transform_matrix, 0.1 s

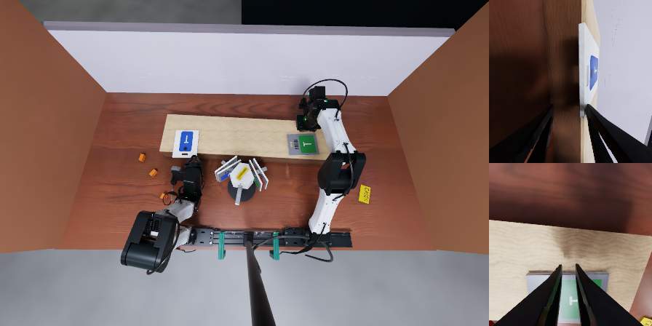R 488 -247 110, 24 1 -97, 7 -100 1, 20. L 323 255 73, 87 20 -44, 46 -5 89, 44. Camera 23 32 896, 34 -1 -94, 1 -100 1
right matrix: 0.969 0.068 0.239 0.488 0.067 -0.998 0.010 -0.247 0.239 0.006 -0.971 0.110; gripper: 0.020
left matrix: -0.155 0.460 0.874 0.323 0.978 -0.051 0.200 0.255 0.136 0.886 -0.443 0.073; gripper: 0.044

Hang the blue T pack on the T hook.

left matrix: -0.187 0.421 0.888 0.336 0.974 -0.039 0.223 0.262 0.129 0.906 -0.403 0.087
